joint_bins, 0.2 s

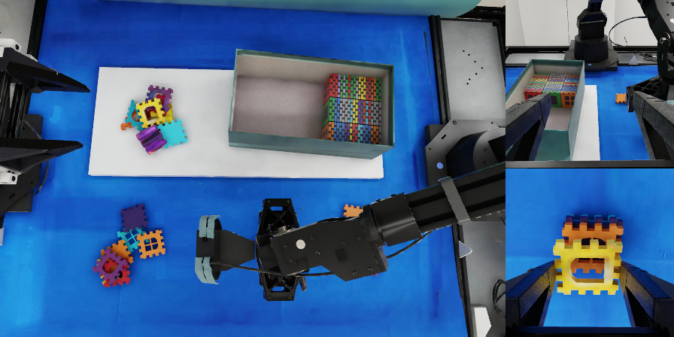R joints 20 24 6 1 61 19, -150 -62 47, 0 -2 -100, 100 1 0, 46. L joints -1 -56 71 0 -16 -1, -2 188 297, -1 -100 2, -100 1 2, 61. Camera -130 10 655, 20 -5 -98, 1 -100 6

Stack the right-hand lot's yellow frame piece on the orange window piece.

128 129 129 128 126 127 163 128 128 128 128 128 128 252
